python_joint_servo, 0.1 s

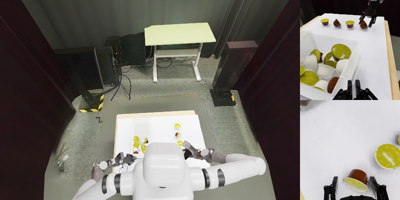R joints 36 72 -98 -99 49 -3 7, 264 -217 32, 29 57 -77, 80 -59 -13, 66. L joints 20 48 24 -81 -22 -32 -49, 242 169 75, 25 -91 -34, -96 -27 0, 7. Camera -109 47 1405, 57 -2 -82, -5 -100 -2
right.servo_j([0.621, 1.265, -1.717, -1.736, 0.850, -0.046, 0.128])
right.gripper.move(0.066)
left.servo_j([0.347, 0.844, 0.416, -1.419, -0.379, -0.565, -0.852])
left.gripper.move(0.007)

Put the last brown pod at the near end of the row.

right.servo_j([0.638, 1.348, -1.712, -1.807, 0.846, -0.039, 0.152])
left.gripper.move(0.000)
